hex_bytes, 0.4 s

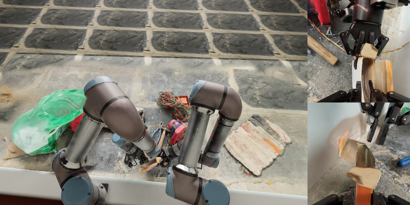R 42 1217 335, -71 64 -28, -36 0 93, 27. L -29 1142 333, 48 87 -14, 26 -29 -92, 14. Camera 1308, 1 82 57, 100 -2 0

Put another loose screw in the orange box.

800800800800800800FFF8027AC7CD800800800D62
